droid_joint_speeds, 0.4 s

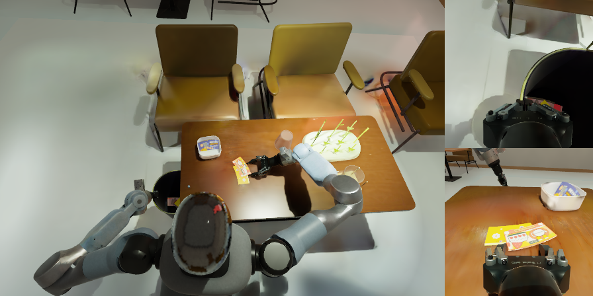R joints -150 -37 86 70 68 25 -65, 470 -172 604, -11 84 -53, 99 12 0, 67. L joints 91 -28 -33 -128 -102 34 -53, 339 333 503, 43 1 -90, 18 -98 8, 4. Camera -80 -41 1778, 50 1 -87, 5 -100 2

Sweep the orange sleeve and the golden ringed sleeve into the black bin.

[0.00, -0.07, 0.01, 0.06, -0.02, -0.03, 0.06, 0.36, 0.00, 0.00, 0.00, 0.00, 0.00, 0.00, 0.00, 1.00]
